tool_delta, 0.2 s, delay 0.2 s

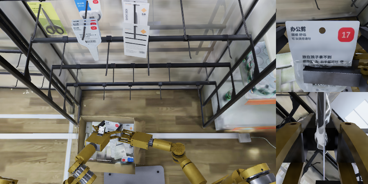R -164 1312 250, -94 22 26, -33 -71 -62, 7. L -148 1282 292, 32 71 63, 95 -20 -25, 90. Camera 1909, -1 94 35, 100 1 0

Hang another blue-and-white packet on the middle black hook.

R500499500500500500493 L500500500500500500480
